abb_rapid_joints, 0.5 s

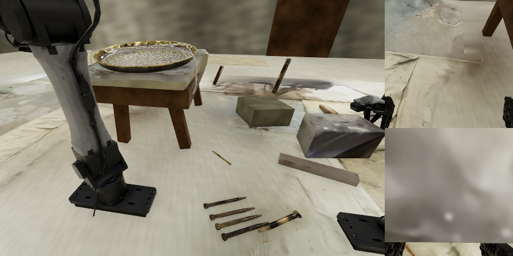R joints -26 121 102 -75 -2 -116, 354 -473 88, -5 7 -100, 100 -1 -5, 66. L joints 63 91 94 -59 48 48, 274 585 312, 83 1 -56, 0 -100 -1, 94. Camera -254 80 385, 85 12 -51, 15 -99 1
T_ROB_R: MoveAbsJ [-26.0,121.2,102.0,-74.9,-2.3,-115.7], vmax, fine, tool0;
T_ROB_R: g_MoveTo 65.6;
T_ROB_L: MoveAbsJ [63.5,90.8,94.2,-59.3,47.7,48.0], vmax, fine, tool0;
T_ROB_L: g_MoveTo 94.0;

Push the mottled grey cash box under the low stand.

T_ROB_R: MoveAbsJ [-20.4,117.2,95.7,-76.8,-10.6,-110.5], vmax, fine, tool0;
T_ROB_R: g_MoveTo 64.4;
